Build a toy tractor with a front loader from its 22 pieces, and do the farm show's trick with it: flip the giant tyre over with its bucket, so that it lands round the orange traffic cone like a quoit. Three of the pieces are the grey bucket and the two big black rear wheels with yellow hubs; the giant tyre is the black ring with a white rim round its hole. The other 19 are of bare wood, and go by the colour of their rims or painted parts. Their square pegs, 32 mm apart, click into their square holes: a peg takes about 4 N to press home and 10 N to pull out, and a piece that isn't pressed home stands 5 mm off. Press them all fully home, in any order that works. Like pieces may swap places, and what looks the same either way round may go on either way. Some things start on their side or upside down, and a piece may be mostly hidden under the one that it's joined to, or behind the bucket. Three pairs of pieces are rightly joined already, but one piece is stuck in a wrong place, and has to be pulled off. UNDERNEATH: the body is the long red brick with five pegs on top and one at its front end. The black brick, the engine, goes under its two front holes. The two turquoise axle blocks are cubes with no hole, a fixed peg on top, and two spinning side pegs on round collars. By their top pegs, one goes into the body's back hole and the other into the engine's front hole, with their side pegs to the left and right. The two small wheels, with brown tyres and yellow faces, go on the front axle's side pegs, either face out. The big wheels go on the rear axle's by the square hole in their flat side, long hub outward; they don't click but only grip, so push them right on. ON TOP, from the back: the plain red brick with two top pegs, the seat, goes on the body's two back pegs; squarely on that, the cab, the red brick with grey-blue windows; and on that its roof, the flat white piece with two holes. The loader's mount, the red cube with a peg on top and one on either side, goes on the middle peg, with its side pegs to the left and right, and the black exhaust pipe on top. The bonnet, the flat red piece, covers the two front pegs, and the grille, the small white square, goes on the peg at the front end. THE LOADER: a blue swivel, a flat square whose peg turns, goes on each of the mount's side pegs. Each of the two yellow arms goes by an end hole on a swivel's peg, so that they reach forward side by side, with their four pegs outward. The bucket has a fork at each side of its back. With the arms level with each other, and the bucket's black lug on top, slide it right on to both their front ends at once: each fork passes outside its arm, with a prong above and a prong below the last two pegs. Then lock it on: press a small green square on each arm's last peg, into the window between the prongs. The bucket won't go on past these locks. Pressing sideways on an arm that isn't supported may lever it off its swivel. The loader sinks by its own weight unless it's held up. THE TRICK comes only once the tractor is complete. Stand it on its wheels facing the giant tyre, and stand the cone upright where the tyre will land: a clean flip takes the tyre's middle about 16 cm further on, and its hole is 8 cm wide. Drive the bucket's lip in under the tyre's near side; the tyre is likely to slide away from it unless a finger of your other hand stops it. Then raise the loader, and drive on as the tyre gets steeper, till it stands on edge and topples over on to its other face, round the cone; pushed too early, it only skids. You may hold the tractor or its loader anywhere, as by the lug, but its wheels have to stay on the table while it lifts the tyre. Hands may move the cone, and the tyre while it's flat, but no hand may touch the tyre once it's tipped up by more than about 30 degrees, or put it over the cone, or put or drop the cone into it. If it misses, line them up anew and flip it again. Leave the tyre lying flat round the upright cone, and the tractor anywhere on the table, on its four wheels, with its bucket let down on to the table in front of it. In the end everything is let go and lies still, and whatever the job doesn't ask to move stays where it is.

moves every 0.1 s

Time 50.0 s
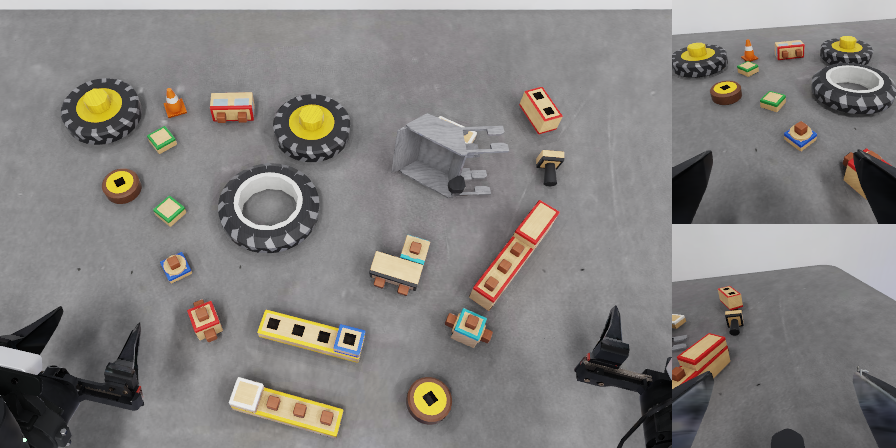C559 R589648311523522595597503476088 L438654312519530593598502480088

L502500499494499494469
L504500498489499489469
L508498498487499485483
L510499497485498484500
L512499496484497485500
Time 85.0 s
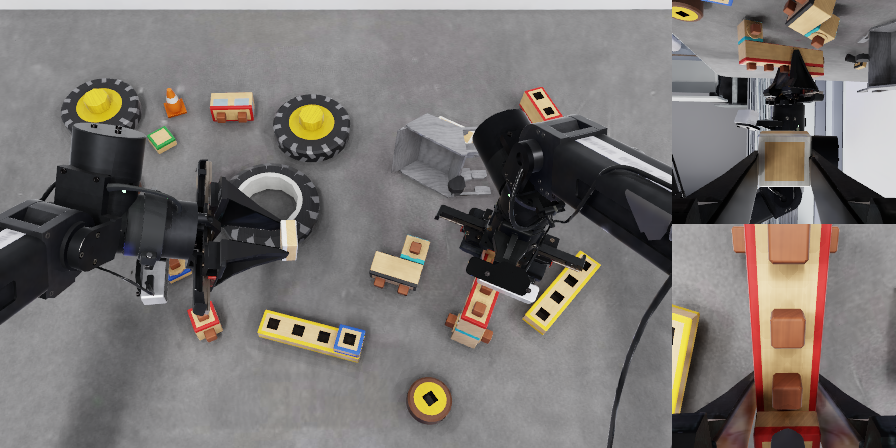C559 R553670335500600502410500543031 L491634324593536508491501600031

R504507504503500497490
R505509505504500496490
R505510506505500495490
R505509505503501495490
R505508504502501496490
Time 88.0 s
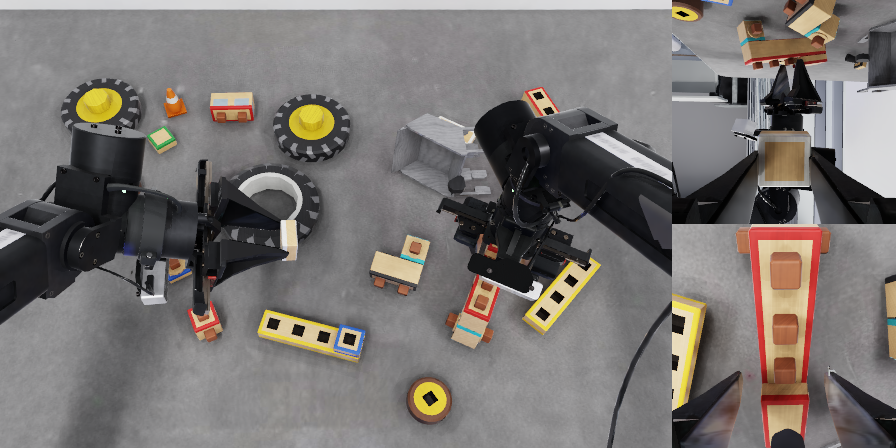C559 R553664335502600505410499543053 L491634324593536508491501600031

R499468495499500500507
R493466480495499502500
R486467465491499504500
R485481463489500504500
R488494471491500503500
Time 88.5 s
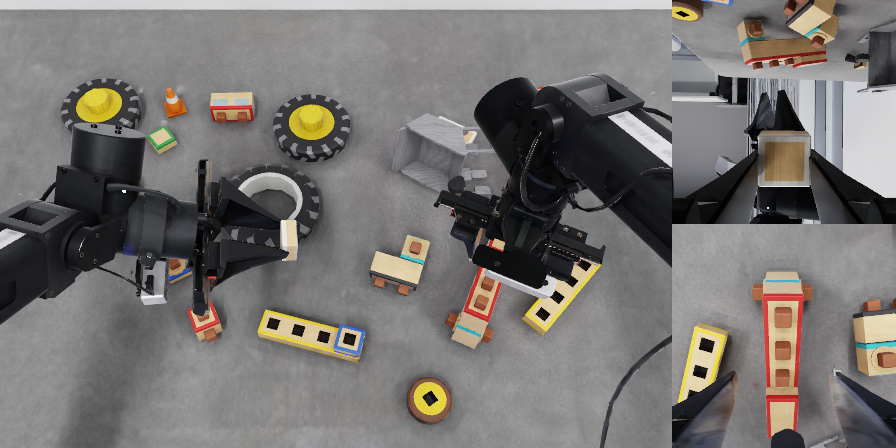C559 R548651326498600496409500542058 L491634324593536508491501600031

R492501479494500502500
R493501483496500502500
R494500487497501502500
R496499491
R497501494
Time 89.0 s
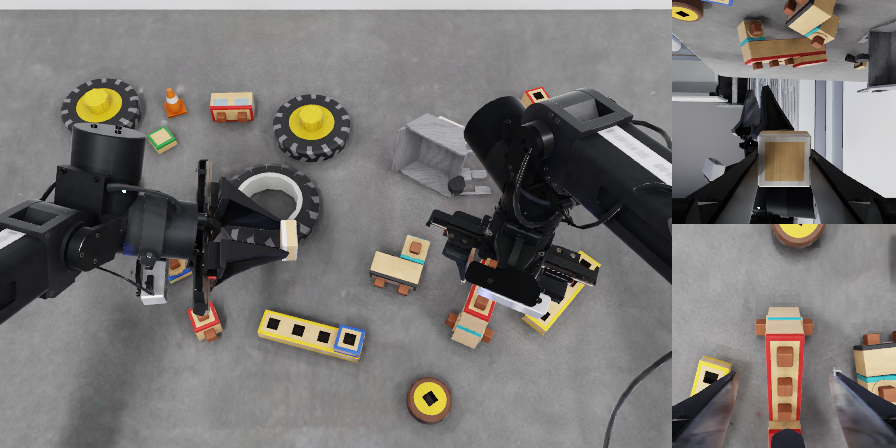C559 R546652320496600491409500542058 L491634324593536508491501600031

R498504495498500501500
R498506496
R498507497
R498507498
R497503499
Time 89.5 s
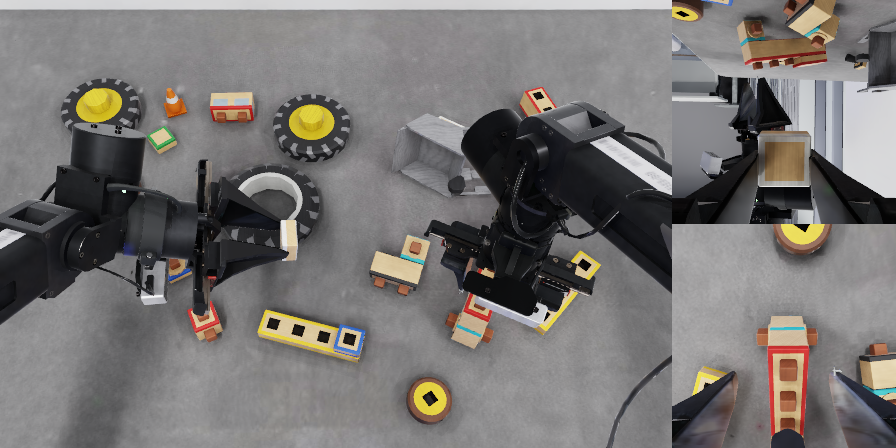C559 R546655319496599490409501542058 L491634324593536508491501600031

R498500499
R498499499
hold
hold
hold
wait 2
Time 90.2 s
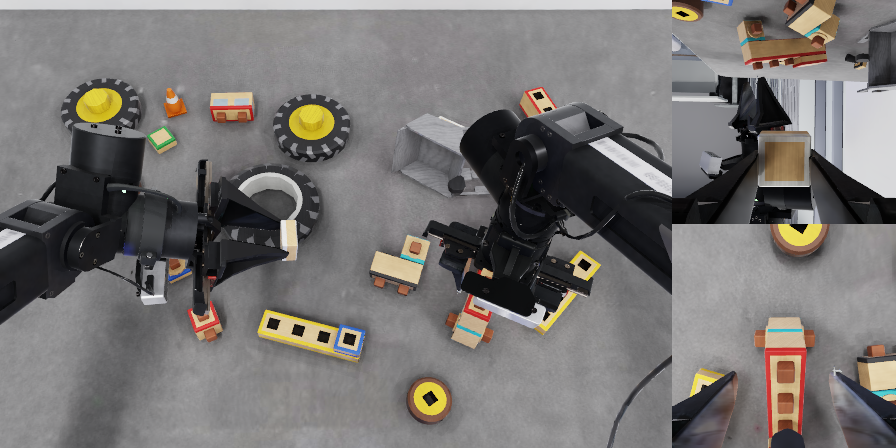C559 R545655318495599490409500542058 L491634324593536508491501600031

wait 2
R501504502495499502500
R502508504490499503500
R503512504488499504500
R503512503487498505500
R501514499492498503500
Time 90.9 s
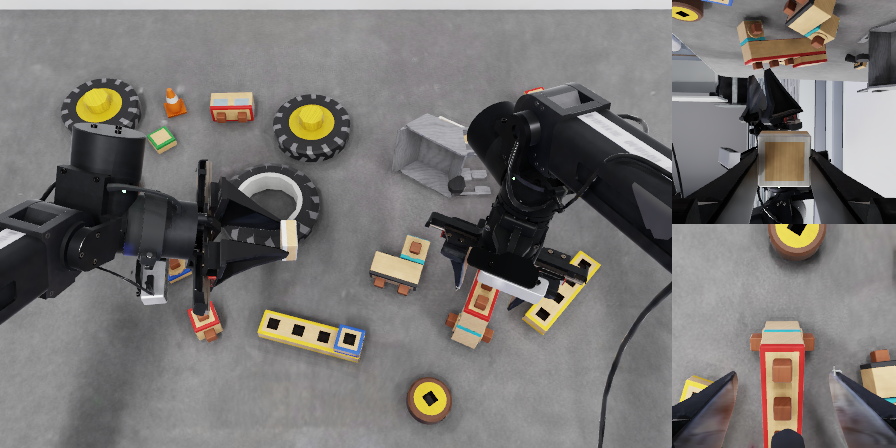C559 R546658321490597477409501542058 L491634324593536508491501600031

R499516495496499501500
R498515495
R498513497
R499510498
R499508499
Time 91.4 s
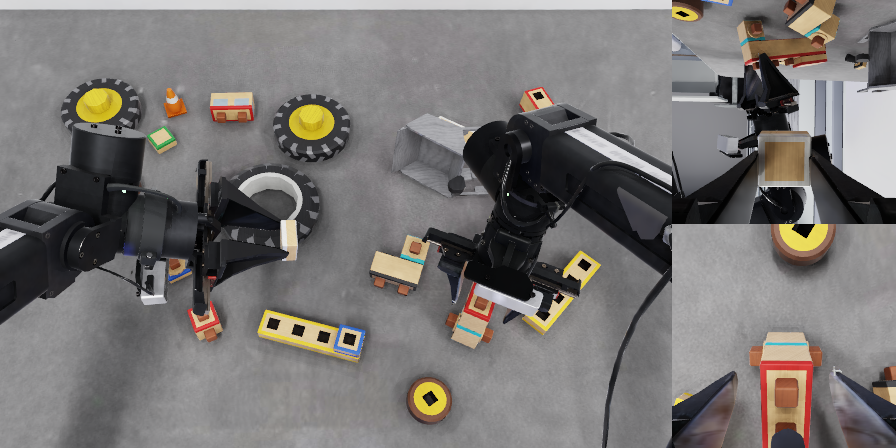C559 R545664319489596474409501542058 L491634324593536508491501600031

R499508499
R499509498
R499510497
R499509498
R500505499500500500460
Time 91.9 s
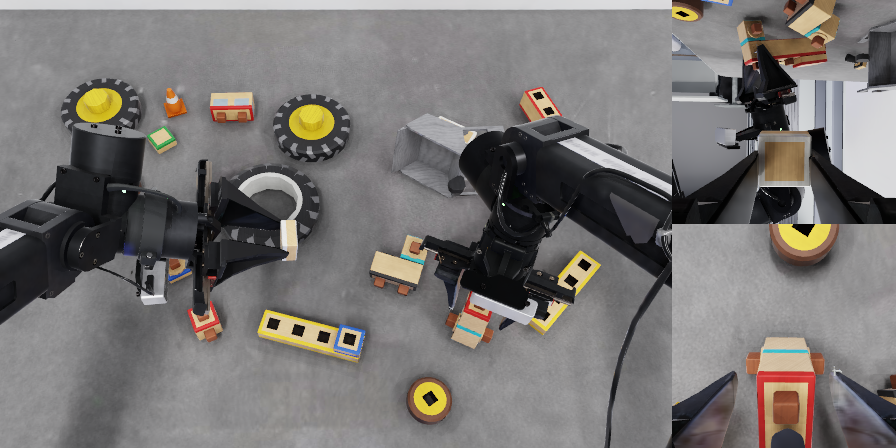C559 R545667318489596474409501542058 L491634324593536508491501600031

R500503500500500500460
R500502499500500500460
R500502499500500500470
R501502500500500500470
R500502500499500500470
R500502499
R500501499
R500501500
hold
R500503499501500499490
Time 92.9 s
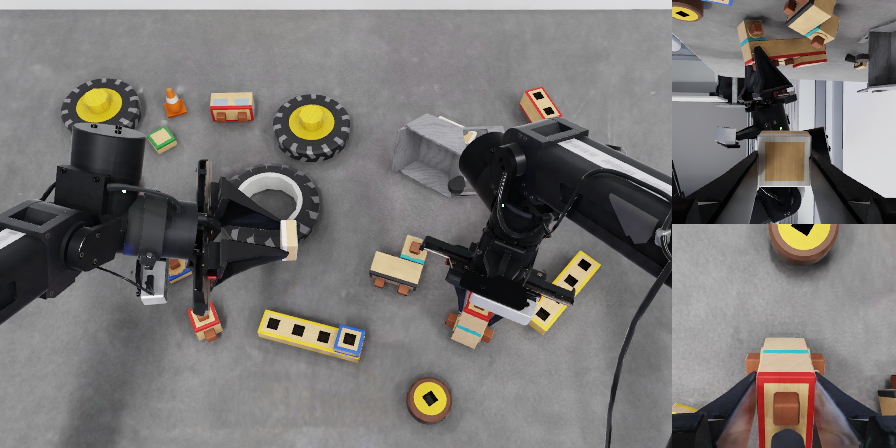C559 R545668318489596474409501542031 L491634324593536508491501600031

R500505498
R500507498502499498490
R499509498502499498490
R500509498
R500508499
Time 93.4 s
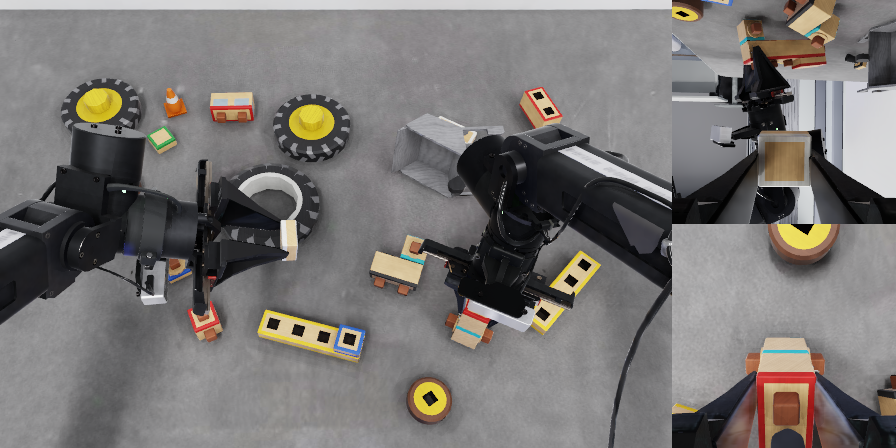C559 R545668318490597477409501542031 L491634324593536508491501600031

R500506499
R500504500
R500504500500499499490
R500503499
R500503499
R500504499
R500504500
R500504500
R500504499
R500504499
R500504499
R500504499
R500504499
R500504499
R500504499
R500504499
R500504499
R500504499500499500516
R500504499500499500516
R500503499500499499512
R500498501
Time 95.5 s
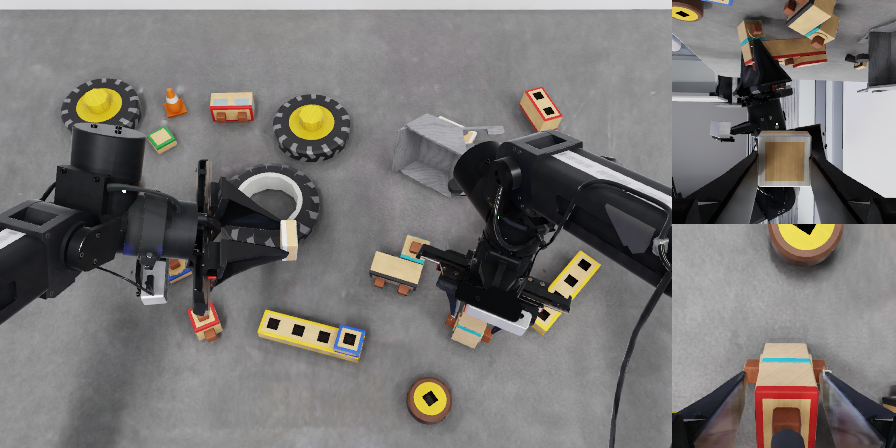C559 R545670317491597476409501542045 L491634324593536508491501600031

R501497502
R501498501
hold
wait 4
R501493501
R501487502
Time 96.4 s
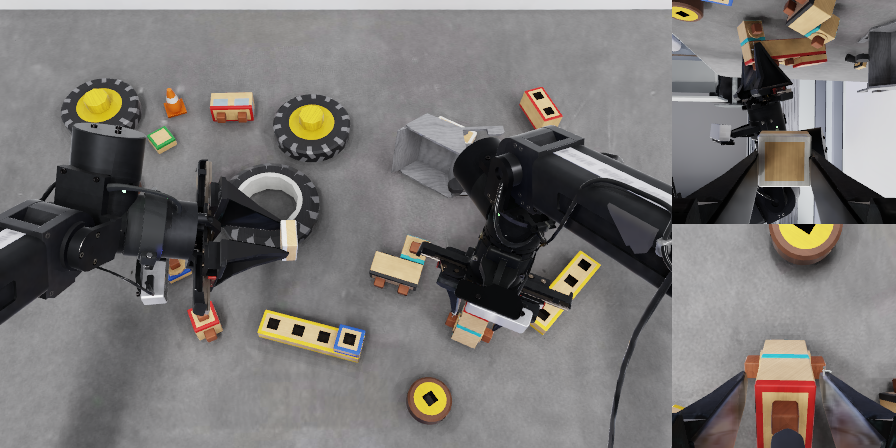C559 R545668318491597477409501541045 L491634324593536508491501600031

R502483504
R502482504
R506475511499500500513
R510469519499500500513
R515479525499500500507
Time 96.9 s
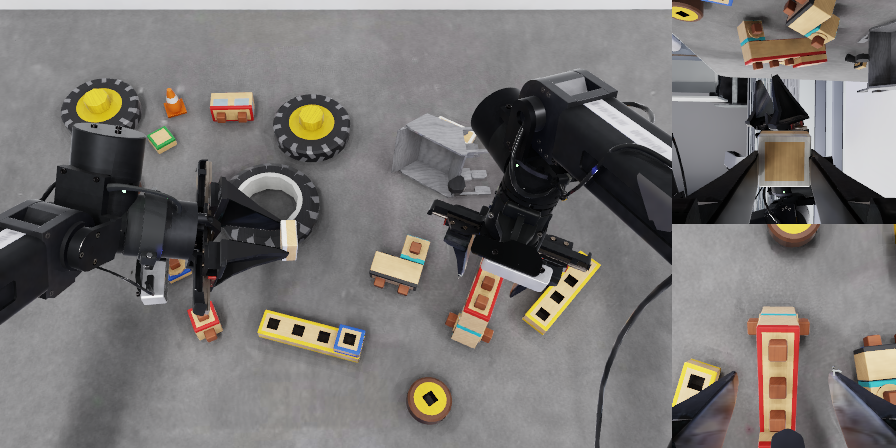C559 R547655325490597479409500542057 L491634324593536508491501600031

R516491526
R515497526
R509499515
R507504511
R506508512
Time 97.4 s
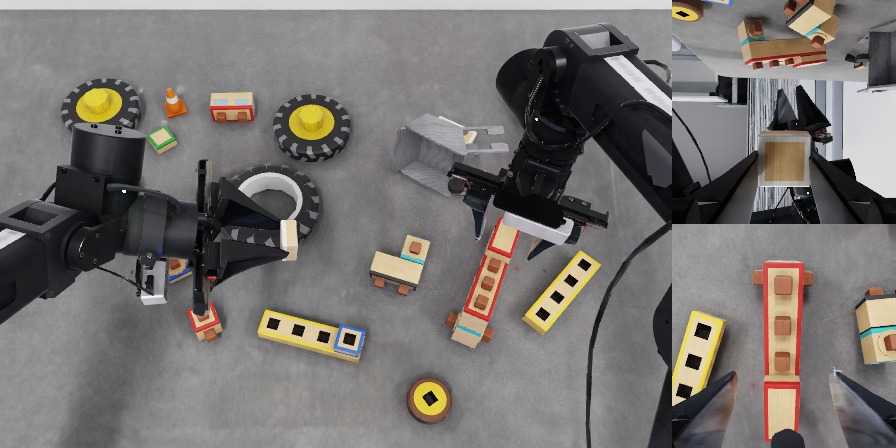C559 R552654335490597478409500541058 L491634324593536508491501600031

R507510513499501500500
R506509511
R504507509
R502508504
R500509501
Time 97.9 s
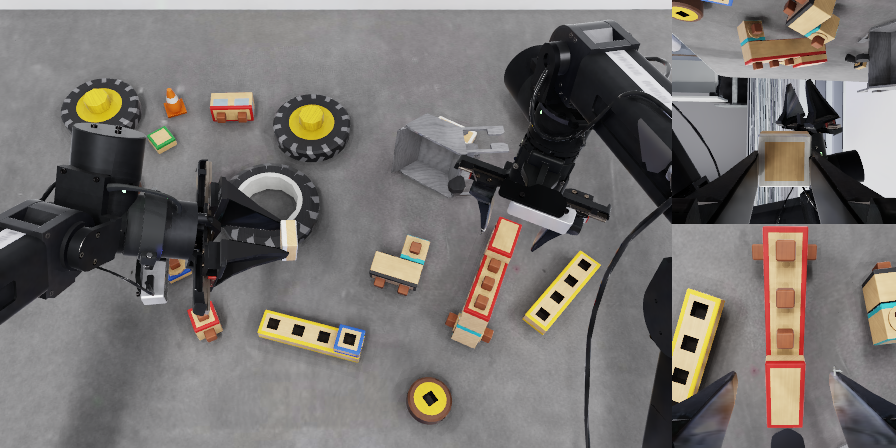C559 R555657339490597478409500542058 L491634324593536508491501600031

R500510501
R499511501
R499511500
R499508501
R499505501
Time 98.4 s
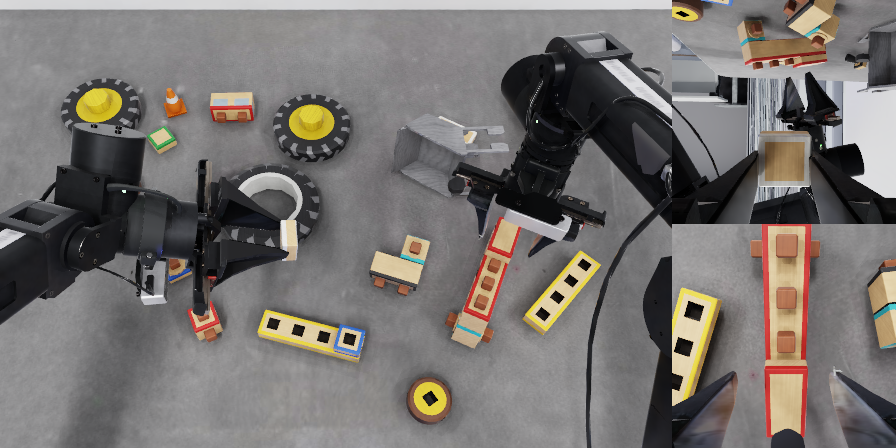C559 R555660339490597478409500542058 L491634324593536508491501600031

R499504501
R499503500
R500503500
R500503500
R500502501
R500502501
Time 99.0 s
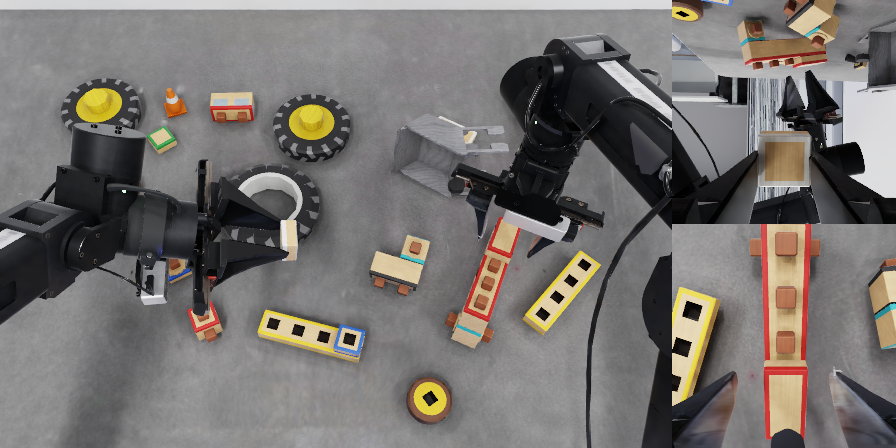C559 R555660339490597478409500542058 L491634324593536508491501600031

hold
hold
hold
R499507499
R499513498501499499500
R498518497
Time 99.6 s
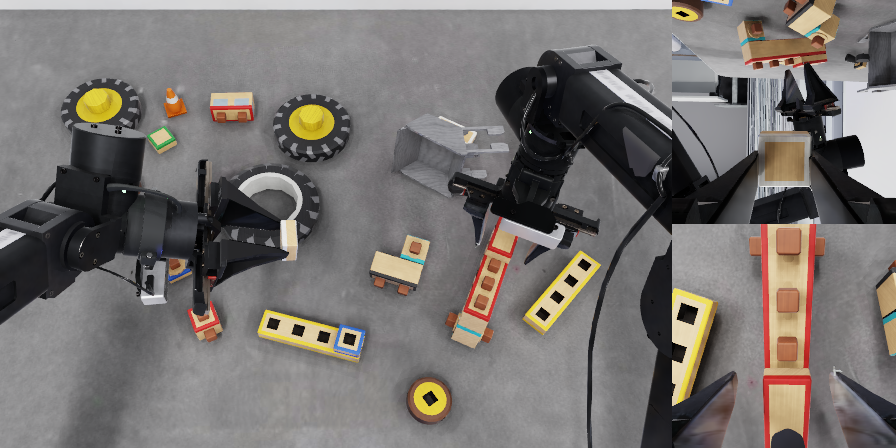C559 R555664338491597477409501542058 L491634324593536508491501600031

R498516498
R498513498
R499510499
R499506500
R499504500
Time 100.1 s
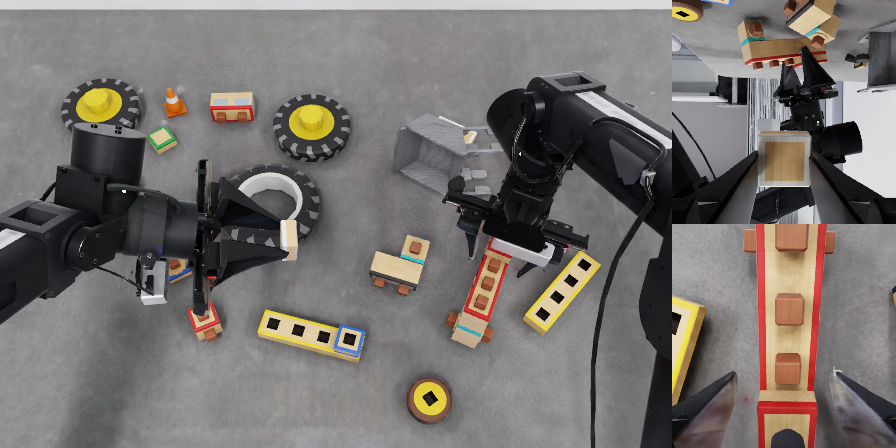C559 R554671337491597477409501541058 L491634324593536508491501600031

R499505499
R499506498
R499506498
R499505499
R499502500501501501460
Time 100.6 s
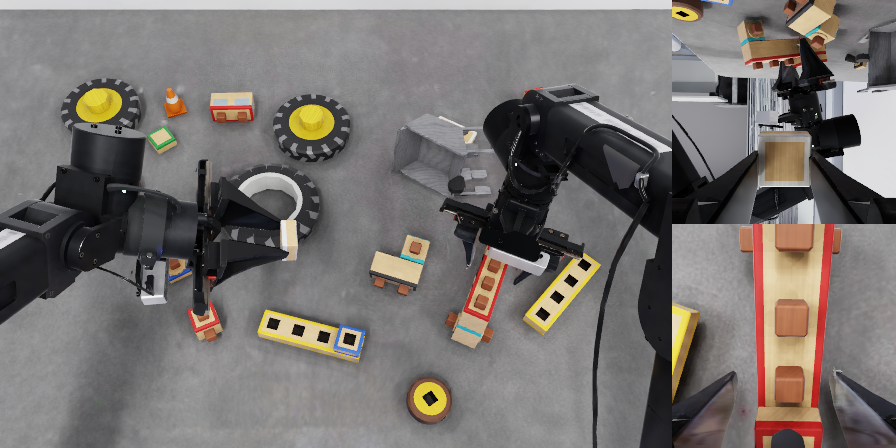C559 R554674336491597478409501541058 L491634324593536508491501600031

R499500500501501501460
R499499500500501501460
R499498500500501500470
R499498500500501500470
R499498499500501500470
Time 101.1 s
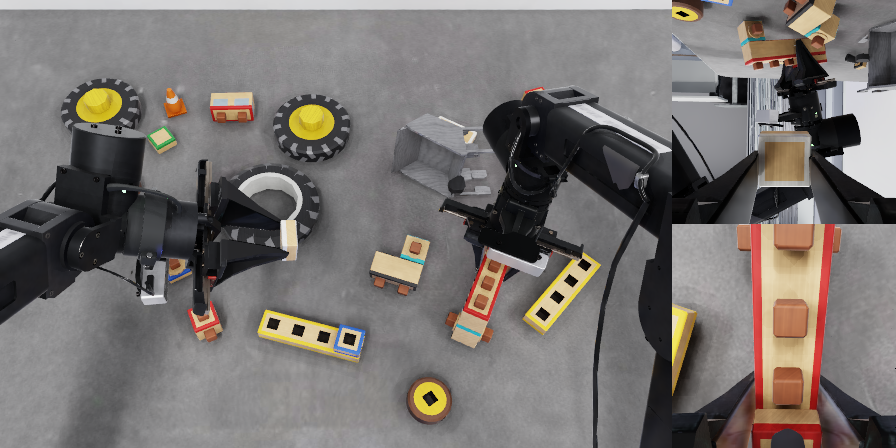C559 R554674336491597478409501541032 L491634324593536508491501600031

hold
hold
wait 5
R500492500 L507498497498498505490
R500484500 L513495493496496511490
R499478499500506499490 L522491490496494515490
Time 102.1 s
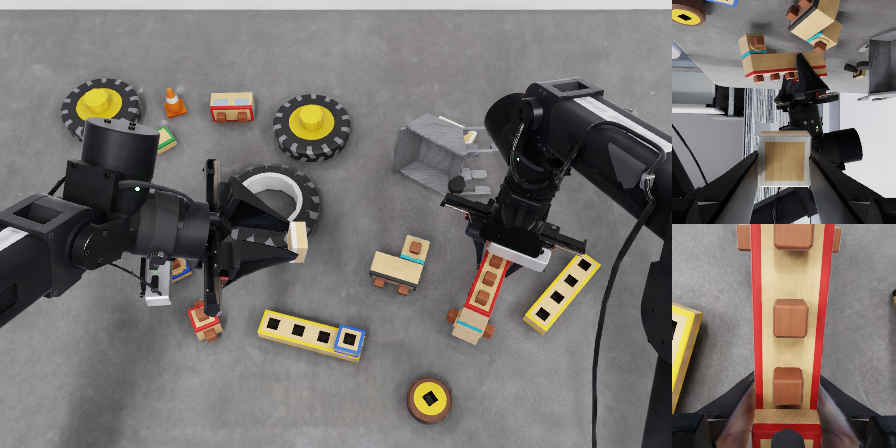C559 R553670336491597478410501543032 L495632323589544509489502599031

R498477498499513498490 L527491490495492516490
R498481497498518498490 L530494491496490515490
R497485497498521498490 L531496493497490514490
R498492498499514498490 L519498497498492509490
R497492500499515498490 L515503502499493506490
